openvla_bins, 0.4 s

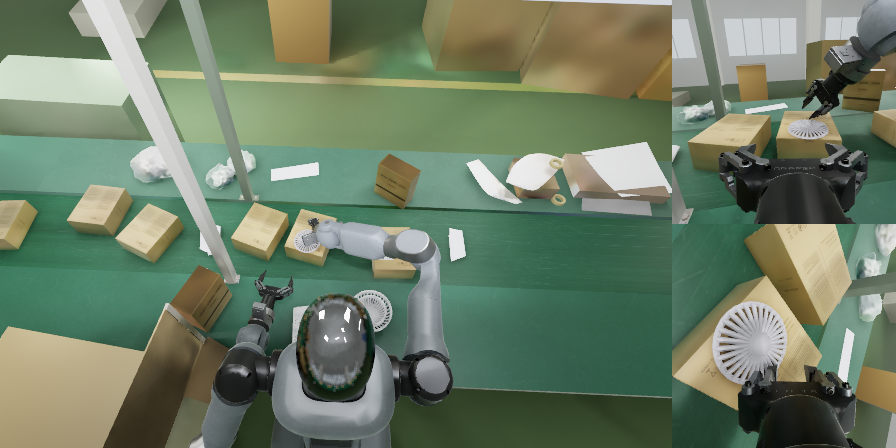R -109 13 1538, -31 -10 95, -31 -93 -19, 39. L -218 186 1358, 17 -64 75, 98 18 -7, 102. Camera 1410, 1 -55 -83

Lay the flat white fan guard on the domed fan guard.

122 138 121 128 128 128 100 128 128 128 128 128 128 255
